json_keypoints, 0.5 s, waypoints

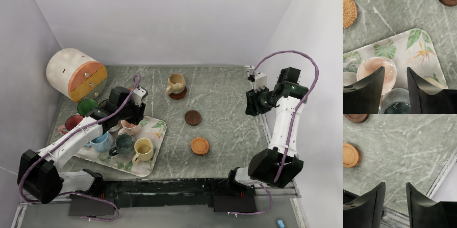R 276 -366 247, 50 26 -82, 45 -89 -1, 32. L 292 114 172, 59 -47 -66, -61 -79 1, 34. Camera -177 5 958, 51 -4 -86, -2 -100 4
{"right": {"points": [215.8, -397.3, 345.7, 264.3, -342.6, 247.1, 287.7, -389.3, 246.5]}, "left": {"points": [221.2, 170.4, 251.4, 275.4, 92.8, 172.8, 308.6, 135.6, 172.1]}}

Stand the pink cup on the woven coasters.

{"right": {"points": [215.9, -397.4, 345.6, 264.4, -342.6, 247.0, 287.7, -389.2, 246.3]}, "left": {"points": [215.2, 176.2, 226.4, 268.4, 101.3, 144.7, 300.3, 144.0, 143.8]}}
